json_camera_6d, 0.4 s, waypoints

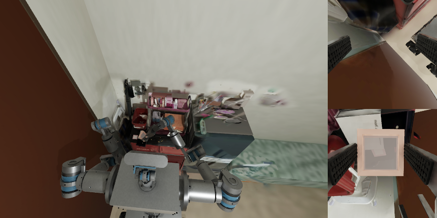R -178 246 1215, -49 40 77, -31 75 -58, 69. L -436 253 1185, 2 41 91, 65 69 -32, 93. Camera 1204, 3 -64 -77
{"right": {"position": [-0.178, 0.246, 1.215], "rotation": [0.815, 0.527, 0.242, -0.311, 0.750, -0.584], "gripper": 0.069}, "left": {"position": [-0.436, 0.253, 1.185], "rotation": [0.756, -0.604, 0.252, 0.655, 0.686, -0.318], "gripper": 0.093}}

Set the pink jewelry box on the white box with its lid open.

{"right": {"position": [-0.188, 0.243, 1.210], "rotation": [0.785, 0.573, 0.234, -0.345, 0.719, -0.604], "gripper": 0.058}, "left": {"position": [-0.436, 0.253, 1.185], "rotation": [0.756, -0.604, 0.252, 0.655, 0.686, -0.318], "gripper": 0.093}}
